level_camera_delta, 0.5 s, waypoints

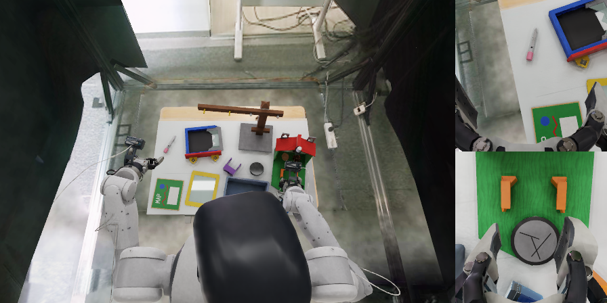R 277 1186 351, 9 80 60, 99 0 -15, 62. L -341 1028 426, 18 59 79, 97 1 -23, 126. Camera 1239, -1 92 39, 100 1 0

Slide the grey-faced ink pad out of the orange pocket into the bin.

R500500481470500504534
